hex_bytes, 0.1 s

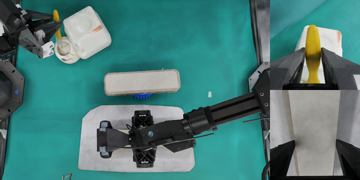R 25 744 1, 1 100 0, -4 0 100, 55. L -222 611 319, 67 43 60, 67 -1 -74, 20. Camera 811, 0 98 20, 100 0 0

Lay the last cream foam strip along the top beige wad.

7FE7FD81C800800800450800800800800800800C2C
